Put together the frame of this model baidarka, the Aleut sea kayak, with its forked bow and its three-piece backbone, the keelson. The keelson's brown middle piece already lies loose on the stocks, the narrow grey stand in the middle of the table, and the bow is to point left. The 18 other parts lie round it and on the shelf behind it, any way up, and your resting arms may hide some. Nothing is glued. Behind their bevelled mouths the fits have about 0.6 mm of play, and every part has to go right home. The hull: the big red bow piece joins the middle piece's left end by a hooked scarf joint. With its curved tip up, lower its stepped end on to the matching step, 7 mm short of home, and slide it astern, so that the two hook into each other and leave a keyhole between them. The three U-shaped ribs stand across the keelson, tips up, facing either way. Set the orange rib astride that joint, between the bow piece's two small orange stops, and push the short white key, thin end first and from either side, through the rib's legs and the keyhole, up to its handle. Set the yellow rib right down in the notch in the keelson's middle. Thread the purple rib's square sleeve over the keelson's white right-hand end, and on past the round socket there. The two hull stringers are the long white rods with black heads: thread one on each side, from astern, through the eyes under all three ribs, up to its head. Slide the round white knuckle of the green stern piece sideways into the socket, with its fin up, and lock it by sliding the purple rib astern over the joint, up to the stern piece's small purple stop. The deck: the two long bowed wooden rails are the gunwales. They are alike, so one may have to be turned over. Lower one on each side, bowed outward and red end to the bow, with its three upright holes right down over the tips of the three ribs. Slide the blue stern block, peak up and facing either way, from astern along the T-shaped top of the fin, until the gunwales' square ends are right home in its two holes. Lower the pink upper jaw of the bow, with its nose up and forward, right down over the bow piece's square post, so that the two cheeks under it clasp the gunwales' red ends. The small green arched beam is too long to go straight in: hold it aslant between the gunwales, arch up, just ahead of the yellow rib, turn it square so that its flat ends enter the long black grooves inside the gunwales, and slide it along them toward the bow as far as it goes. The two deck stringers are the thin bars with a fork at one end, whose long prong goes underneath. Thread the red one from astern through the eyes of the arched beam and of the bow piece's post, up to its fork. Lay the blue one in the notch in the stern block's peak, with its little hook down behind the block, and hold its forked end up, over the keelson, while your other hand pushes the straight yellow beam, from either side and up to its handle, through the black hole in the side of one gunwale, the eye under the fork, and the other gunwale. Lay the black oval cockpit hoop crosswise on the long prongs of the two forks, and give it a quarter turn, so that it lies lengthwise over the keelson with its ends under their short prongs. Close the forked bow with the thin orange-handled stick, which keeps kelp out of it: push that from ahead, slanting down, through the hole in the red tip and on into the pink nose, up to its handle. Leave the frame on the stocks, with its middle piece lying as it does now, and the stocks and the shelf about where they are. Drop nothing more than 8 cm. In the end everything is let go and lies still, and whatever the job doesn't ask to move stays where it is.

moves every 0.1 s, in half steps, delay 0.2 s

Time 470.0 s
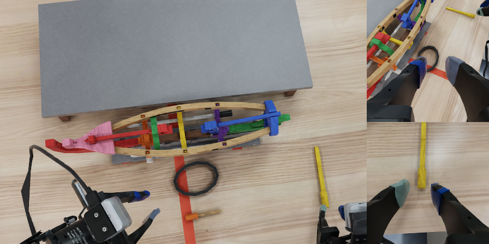C575 R567698263493567574600500510028e593614215 L490665263577541549554500416022e420610209

R499524510500502502500
R498526512
R501520508
R499516506
R497516504
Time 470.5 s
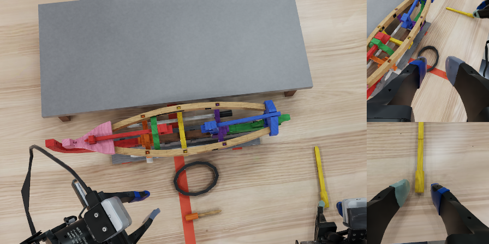C575 R568702265494566575600500508028e591617215 L490665263577541549554500416022e420610209

R496516503
R497516504
R497516504
R498512502
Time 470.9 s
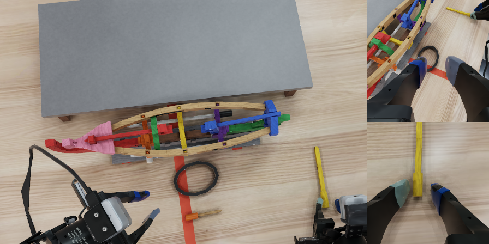C575 R568704267494566575600500508028e590619215 L490665263577541549554500416022e420610209

R498506500498500500472
R496504497498500502472
R497504496498500502486
R495504495498500502490
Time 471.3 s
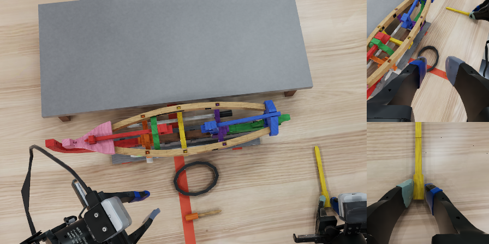C575 R568706268494566575600500508013e589620216 L490665263577541549554500416022e420610209

R497502496498500502490
R497502496498500502490
R497504496
R499504496
R497502496
R496502497
R496502497
R499502496
R499502496
R498502498
R499476496 L511500508513506508500
R499448492 L520500517526510516500
R496424497500492502490 L523498521528510514500
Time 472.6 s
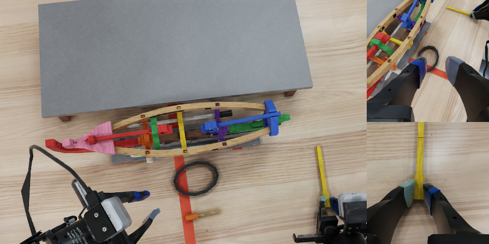C575 R567705268494567574600501508011e590619216 L490665263577541549553502415022e420611209

R491420505497484504490 L519498523526508514500
R489424509497482504490 L516500520522506513500
R487426510495482505490 L516498518521508511500
R483424510493480507490e525424525 L518498518522508513500
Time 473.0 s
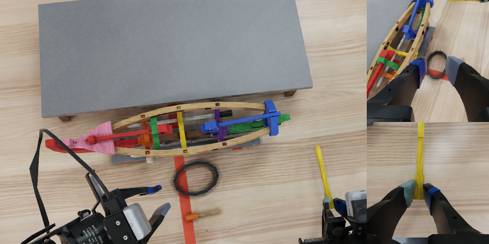C575 R565693266487569571599504514011e596608218 L495665266577540550545523414022e422614210

R480426512495480505490e518426529 L516500520522506513500
R470432516497480506490 L518498518523508511500
R459436519495480507490 L516500520522508513500
R459440521497480508490 L516500520521506511500
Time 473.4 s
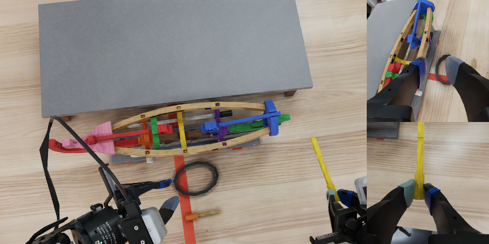C575 R562680268475572564596509526011e601595224 L498665269577539551537539416022e424617212

R448454525497480508490 L516498520523506511500
R437466532497480508490 L516500520524508513500
R435470538499482508490 L516498520522508513500
R434478540499482508490 L516498520521506513500
